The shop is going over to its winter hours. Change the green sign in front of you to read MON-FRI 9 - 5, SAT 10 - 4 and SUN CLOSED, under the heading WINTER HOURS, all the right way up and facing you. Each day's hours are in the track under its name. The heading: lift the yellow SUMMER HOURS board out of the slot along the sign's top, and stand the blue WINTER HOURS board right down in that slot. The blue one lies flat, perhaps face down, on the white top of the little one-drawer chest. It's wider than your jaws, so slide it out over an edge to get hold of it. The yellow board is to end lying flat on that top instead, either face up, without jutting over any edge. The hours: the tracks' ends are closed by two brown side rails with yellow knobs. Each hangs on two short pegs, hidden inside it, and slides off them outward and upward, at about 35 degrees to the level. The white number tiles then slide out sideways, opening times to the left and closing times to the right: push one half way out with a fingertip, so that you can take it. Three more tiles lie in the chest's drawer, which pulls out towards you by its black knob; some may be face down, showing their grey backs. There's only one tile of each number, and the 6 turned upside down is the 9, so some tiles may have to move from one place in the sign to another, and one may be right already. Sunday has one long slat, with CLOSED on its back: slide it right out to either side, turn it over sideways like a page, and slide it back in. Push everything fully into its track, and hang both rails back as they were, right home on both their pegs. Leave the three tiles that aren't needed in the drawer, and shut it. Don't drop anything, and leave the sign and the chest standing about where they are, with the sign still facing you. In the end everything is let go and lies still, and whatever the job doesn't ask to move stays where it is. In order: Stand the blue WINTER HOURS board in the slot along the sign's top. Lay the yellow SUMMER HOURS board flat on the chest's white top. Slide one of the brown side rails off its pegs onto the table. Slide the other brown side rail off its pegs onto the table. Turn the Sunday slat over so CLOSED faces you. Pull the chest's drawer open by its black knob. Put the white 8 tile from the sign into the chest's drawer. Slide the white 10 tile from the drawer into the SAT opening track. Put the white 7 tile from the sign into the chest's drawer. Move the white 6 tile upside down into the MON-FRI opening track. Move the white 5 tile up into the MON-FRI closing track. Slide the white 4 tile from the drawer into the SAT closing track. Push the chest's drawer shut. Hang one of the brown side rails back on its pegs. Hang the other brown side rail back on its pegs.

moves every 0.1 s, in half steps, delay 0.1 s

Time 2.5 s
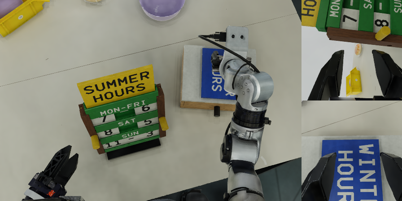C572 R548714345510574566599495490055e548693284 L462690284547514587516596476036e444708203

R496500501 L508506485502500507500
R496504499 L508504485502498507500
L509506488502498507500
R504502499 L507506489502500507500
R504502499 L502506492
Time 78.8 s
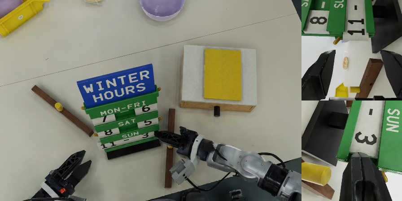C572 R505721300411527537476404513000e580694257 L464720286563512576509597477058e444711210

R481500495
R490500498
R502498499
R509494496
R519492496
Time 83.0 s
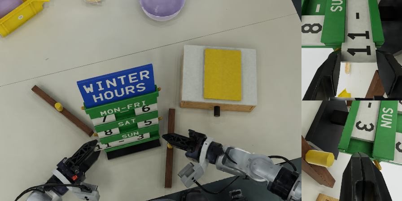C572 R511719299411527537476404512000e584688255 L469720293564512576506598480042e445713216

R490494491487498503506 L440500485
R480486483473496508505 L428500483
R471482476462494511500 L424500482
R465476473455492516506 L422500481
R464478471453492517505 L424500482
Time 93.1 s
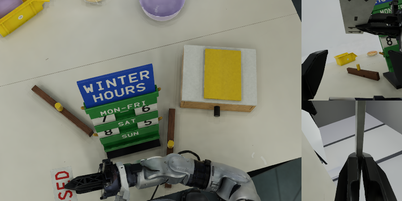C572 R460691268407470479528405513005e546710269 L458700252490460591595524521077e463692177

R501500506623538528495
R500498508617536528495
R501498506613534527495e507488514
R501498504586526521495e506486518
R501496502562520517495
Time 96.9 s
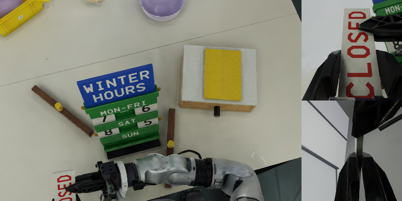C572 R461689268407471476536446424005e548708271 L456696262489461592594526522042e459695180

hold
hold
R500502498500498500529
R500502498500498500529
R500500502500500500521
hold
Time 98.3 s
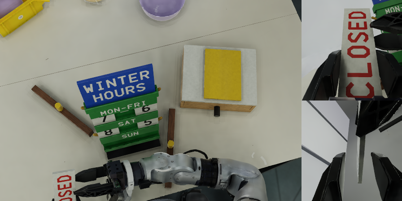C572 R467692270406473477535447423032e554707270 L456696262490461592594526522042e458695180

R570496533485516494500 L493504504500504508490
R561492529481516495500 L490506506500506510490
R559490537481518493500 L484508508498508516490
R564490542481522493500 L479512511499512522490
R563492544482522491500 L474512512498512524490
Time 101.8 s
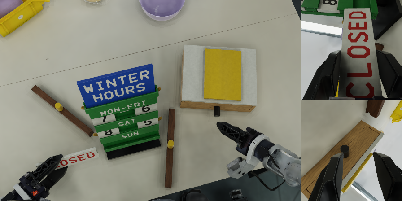C572 R548723306436549560439421499037e585662255 L451718284568515571508596472042e429694215

R528518505494508492500 L492500517503504515490
R522512501495506495500 L491496512502502511490
R516510500497504495500 L492496515501502513490
R512506501 L491496520502504517490
R512506501 L492498525504506519490
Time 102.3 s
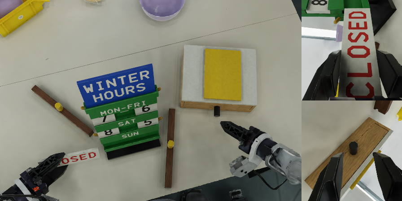C572 R550725307438551560438422502037e585663255 L451719286570522568498595470042e429694218

R512506501 L489496518503504513490
R513506499 L491494512502500507490
R509504498 L491490510
R506502499 L491486512506498501490
R504500501 L493484513508498502490
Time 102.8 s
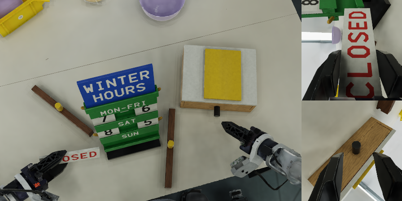C572 R551725307439552560437422503037e585663255 L451721287571527565492595469042e429693220

L491484512508498502490
L492488508
L494490507
L497494505
L497496503
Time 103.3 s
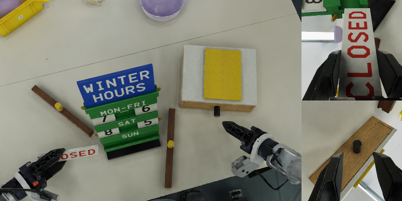C572 R552725307440552560437423503037e585663255 L450719288570526566492596472042e428693221

hold
hold
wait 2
L506500501501500502490
L512498503503500503490
L520498503
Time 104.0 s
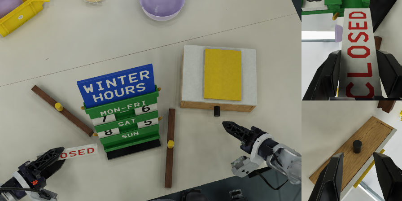C572 R552725307440552560437423504037e585663255 L451719288569526567491596472042e428693220

L524496504
L519496507
L515496508
L509496506
L507494506
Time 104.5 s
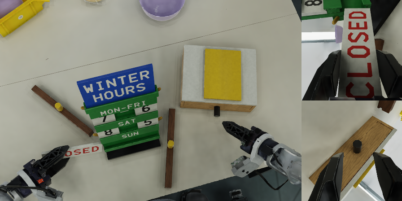C572 R552725307440552560437423504037e585663255 L453719289569526568489596473042e429694219

L505490505
L503488503
L501492502
L504494501
L506500499501500496490
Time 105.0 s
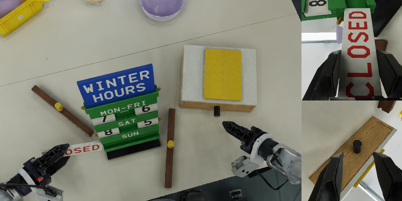C572 R552725307440552560437423504037e585663255 L453717290569526567490596473042e429693220

L508502500504500493490
L508506500505500489490
L506506499505498487490
L506506499505498487490
L506506499505498489490
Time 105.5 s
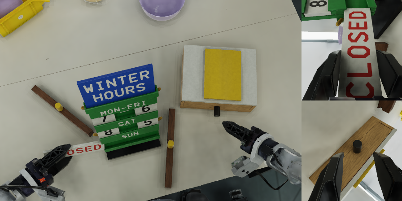C572 R552725307440552560437423504037e585663255 L454719290570520568496597476042e430696220

L506508499503498488490
L507508498503498488490
L505506497502498492490
L504504499
hold
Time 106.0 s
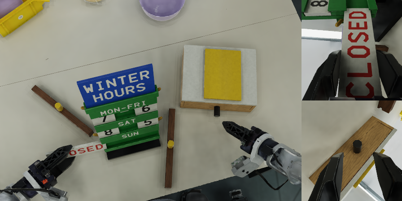C572 R552725307440552560437423504037e585663255 L455720290570515570502597478042e431698220

hold
hold
hold
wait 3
L510500500
L518502502500500498490
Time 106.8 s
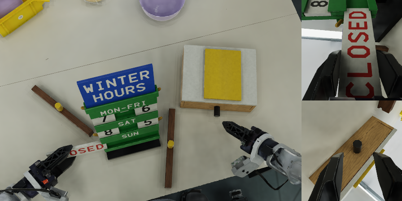C572 R552725307440552560437423504037e585663255 L456720290570514570502598478042e432699220

L535502509501500496490
L547504511501500494490
L555504511501498494490
L557504512501498494490
L553504511
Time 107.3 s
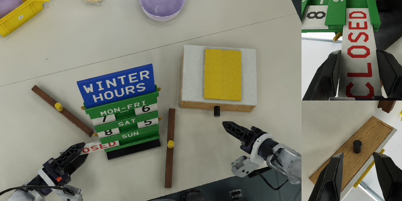C572 R552725307440552560437423504037e585663255 L465720292569510571506598480042e434703218

L549504512501500496490
L530502505500500498514
L514502501500500500514
L505502497500502502512
L505504497
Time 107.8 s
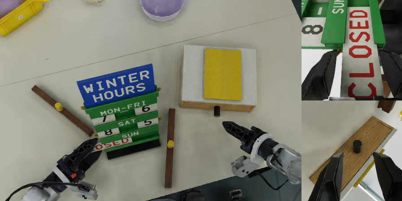C572 R552725307440552560437423504037e585663255 L470720294569508572508598481054e437706218

L505504497
L505504497
L505504497
L498500489
L492498484
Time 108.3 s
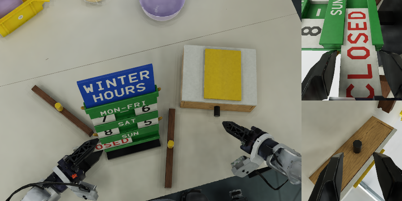C572 R552725307440552560437423504037e585663255 L471721294569510571507598480054e436705216

L472494471500496500500
L457488465502490500500
L444486468501488502491
L441482481504486501490
L442484492504490499476
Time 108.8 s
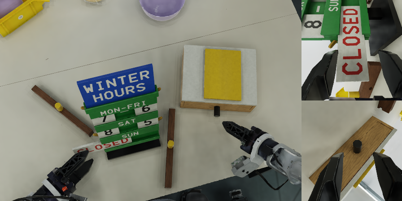C572 R552725307440552560437423504037e585663255 L463721286566513574505598479046e435702211

L444492495502492499481
L450496496500496498473
L453498497500498500482
L469502511500498500487
L480504522
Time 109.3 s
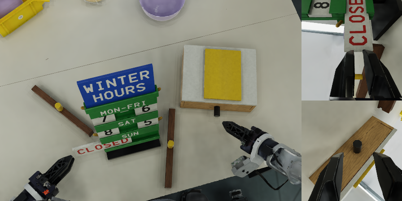C572 R552725307440552560437423504037e585663255 L453720286564512576506598480007e433699213

L498508524500498498494
L510510519
L523508514
L532504512
L544496513
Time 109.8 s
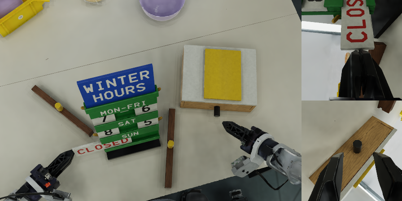C572 R552725307440552560437423504037e585663255 L456721290564512576505598480000e433701216

L550496514
L554494515e510512492
L554494513e512512495
L547498511
L541498510
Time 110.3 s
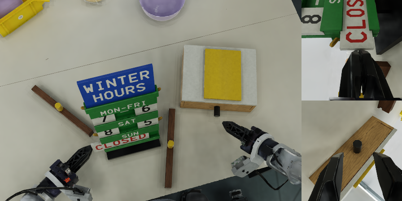C572 R552725307440552560437423504037e585663255 L468721293564511576506598481000e436704214

L530498505
L524498504
L514500501
L506502499
L501502496
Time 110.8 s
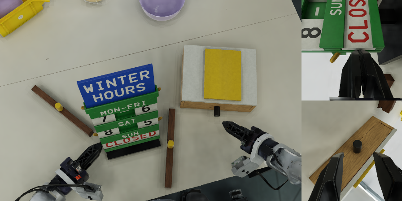C572 R552725307440552560437423504037e585663255 L471721294563511576506598481000e437706214

L498500493
L489500487
L483496484
L479494487
L480494489
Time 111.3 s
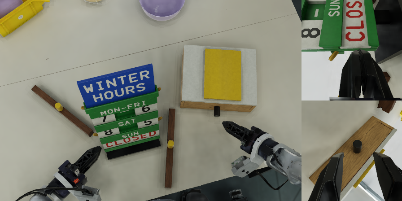C572 R552725307440552560437423504037e585663255 L470721291564512575505598480000e437704212

L482494491
L482494489
L482494489
L483494492
L488494497
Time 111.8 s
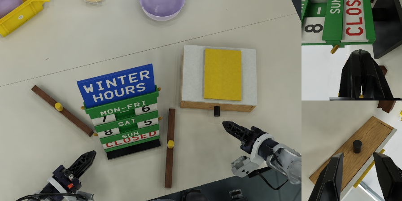C572 R552725307440552560437423504037e585663255 L467721289565512575505598480000e436703211

L492494500
L494496501
L494496501
L494496501
L494498501
L496498501
hold
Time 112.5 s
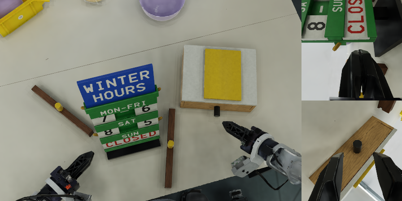C572 R552725307440552560437423504037e585663255 L466720289564511576506598480000e436702210

hold
hold
hold
R496504509
R490510516
R480518532
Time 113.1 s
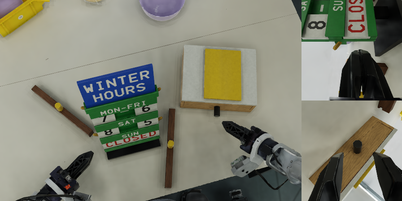C572 R551726308440552561437422505037e585665255 L466720289564511576506598480000e436702210

R473522543
R474522541
R481520535
R486516525500498498494
R485514521500498500494
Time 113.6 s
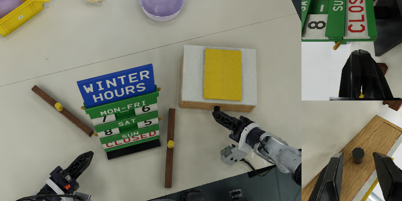C572 R546731316440552561437422504035e586675257 L466720289564511576506598480000e436702210

R491510512
R494504507
R497498503500500498468
R495496503502500500468
R498498501500500498481
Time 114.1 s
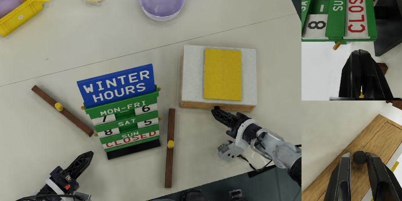C572 R545732317439551560438422503015e585678258 L466720289564511576506598480000e436702210

R500500502500500498485
R500500502500500498485
R500500502500500500485
R500500492
R498500483
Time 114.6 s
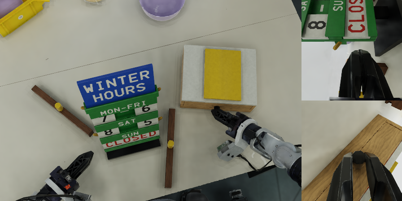C572 R545732317439552560437422503015e585677257 L466720289564511576506598481000e436702210

R496500458
R494500441
R494498424
R493498420
R493498445
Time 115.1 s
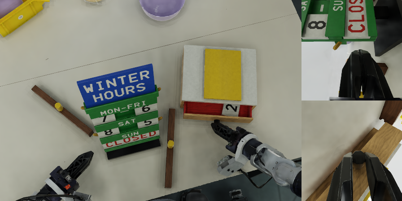C572 R544732304439552560437422503015e587673254 L466720289564511576506598481000e436702210

R493498445
R491500436
R491498444
R492498449
R492500449
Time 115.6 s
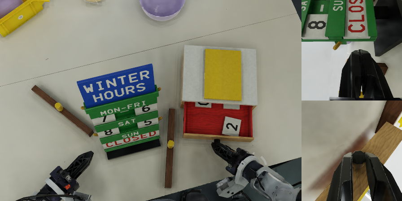C572 R544731294441552561436423504015e588670251 L466720289564511576507598481000e436702210

R492498449
R492498457
R492498463
R491498469
R491498471
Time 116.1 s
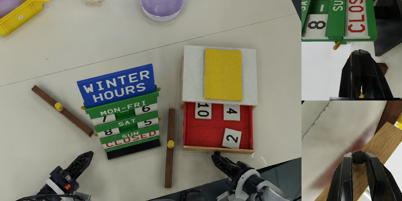C572 R543731287441552561436423503015e588670249 L466720289564511576507598481000e436702210

R492498473
R490498473
R490498475
R490498475
R491498479
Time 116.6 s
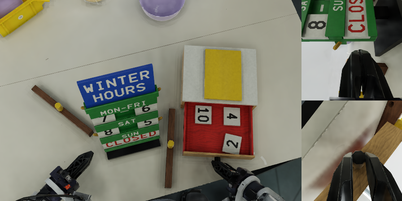C572 R543731284441552562435424503015e588670248 L466720289564511576507598481000e436702210

R490498483
R491498487
R491498487
R491498487
R491498487
R491498487
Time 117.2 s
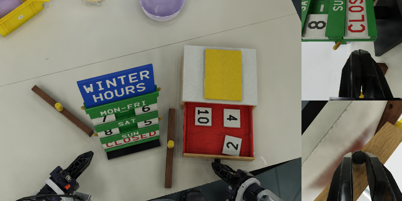C572 R543731283441552562435424503015e588670248 L466720289564511576507598481000e436702210

R492498490
R493498494
R497498497
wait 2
R498498500500500500523 L498490501498500500518
R498498500500500500523 L497478503498502500518
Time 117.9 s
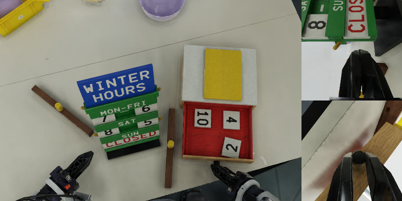C572 R542731281440552561437422503018e588670248 L466720289564511576507598480005e435701210

R502500500500500498518 L494448507499506498540
R509506504 L494426509499508496540
R507506504 L496436507499506496529
R507504504 L499442506499506494510
R504502501 L496442507499506496500
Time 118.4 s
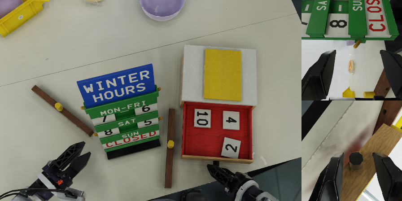C572 R542731281440552561437422503036e588670248 L465710290567512574508597477058e431696212

L496454507
L500474502
R506494493 L500490500
R512488486 L500492500
R515464479 L500494500
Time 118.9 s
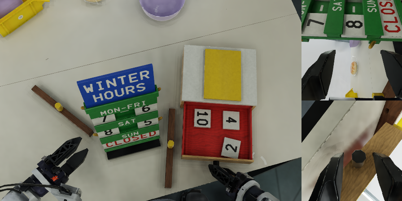C572 R543731280440553561436424503036e587667249 L464705291568511572509597477058e430694213

R516446477 L500494500
R504428491498502508500 L500494500
R490420506499502514500
R471434526491500527484
R458452537487500536484
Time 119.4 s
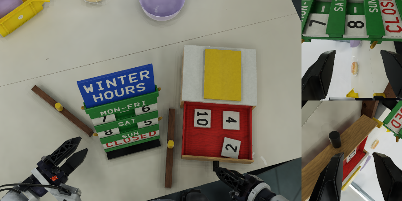C572 R543716279435549558440420500031e581655257 L464704291568511572508597477058e430693213

R454464546481498543480
R457466549481496545488
R463466553481494543489
R464464555483494543494
R448464545486494540492
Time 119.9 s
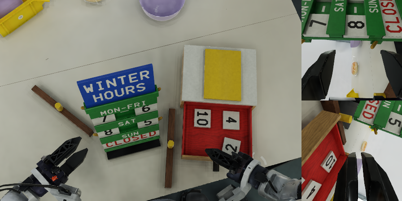C572 R534710290420533550467406509003e579651258 L464704291568511572508597477058e430693213

R434468535488494534500
R445476524495496521500
R440478516498496516500
R432480510499496512500
R414474508498494518500
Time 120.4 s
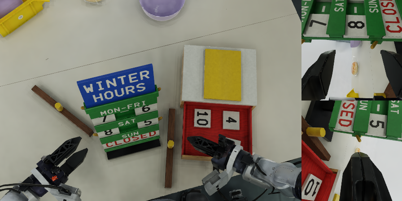C572 R522708295414521547485402516000e584663256 L464704291568511572508597477058e430693213

R417478504499494514500e504600507
R428484501498496510500e491586518
R443496496495496505500
R455496499494498507500
R463490501499498506500
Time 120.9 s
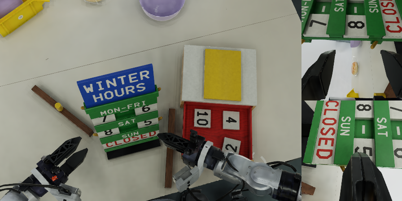C572 R506705296411514543493402518000e585682257 L464704291568511572508597477058e430693213

R475490502
R479488501501498504500
R479488501502498507500
R479486501502498507500
R481488504
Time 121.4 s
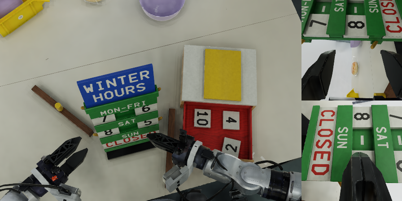C572 R501705295410512542496402520000e582689259 L464704291568511572508597477058e430693213

R483486504503500505500
R481486504502500507500
R485486503
R491488504
R495488503
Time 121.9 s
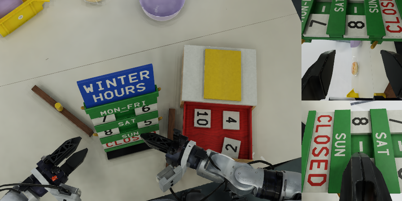C572 R499705296410511542497402520000e580692260 L464704291568511572508597477058e430693213

R495486503
R495486503
R495486503
R498488501
R500490502
